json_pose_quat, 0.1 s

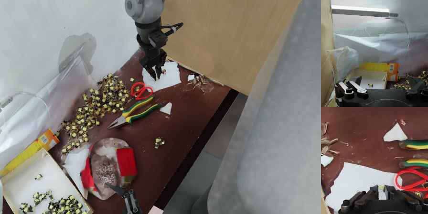R 375 -267 38, -15 5 -99, 45 89 -2, 15. L 292 191 218, 94 -15 -31, -16 -99 -2, 89. Camera 122 195 842, 21 -40 -89, -89 -46 0
{"right": {"position": [0.375, -0.267, 0.038], "rotation": [0.076, -0.230, -0.970, -0.006], "gripper": 0.015}, "left": {"position": [0.292, 0.191, 0.218], "rotation": [0.040, 0.805, -0.069, 0.588], "gripper": 0.089}}

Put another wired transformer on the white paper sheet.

{"right": {"position": [0.374, -0.273, 0.019], "rotation": [0.075, -0.228, -0.971, -0.003], "gripper": 0.000}}
